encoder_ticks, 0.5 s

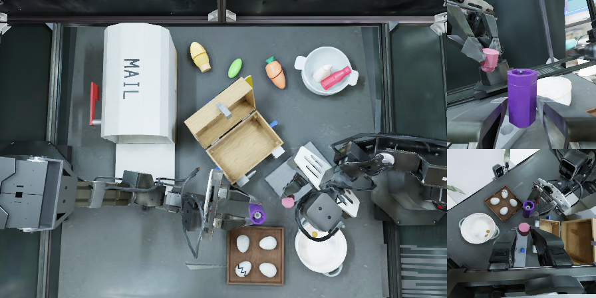R joints -12 -22 43 41 46 -84, -36 -137 183, -39 52 -76, 68 72 15, 23. L joints -4 31 35 6 -70 12, -62 -72 123, -19 -98 5, -96 17 -23, 30. Camera -8 0 851, 11 -1 -99, 0 -100 1
1908,1800,2539,2519,2575,1089,23,1997,2406,2451,2111,1247,2179,30

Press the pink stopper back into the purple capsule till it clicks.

1947,1838,2520,2761,2515,928,0,1997,2406,2451,2111,1247,2179,0
